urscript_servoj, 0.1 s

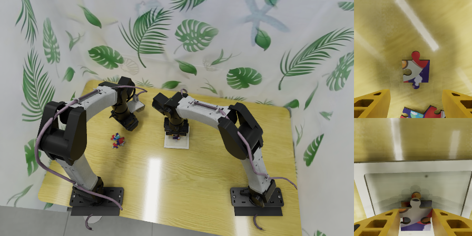R joints 50 125 95 -61 1 54, 263 3 24, -1 -2 -100, -6 -100 2, 29. L joints -16 105 68 -54 0 24, 305 224 38, -1 1 -100, -65 -76 0, 49. Camera -91 11 844, 47 -1 -88, 0 -100 1
servoj([0.8729, 2.1813, 1.6573, -1.0655, 0.0088, 0.9366]) # right
rq_move(177) # right
servoj([-0.2820, 1.8287, 1.1896, -0.9470, -0.0009, 0.4254]) # left
rq_move(122) # left

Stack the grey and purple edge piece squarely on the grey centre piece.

rq_move(136) # right
rq_move(120) # left
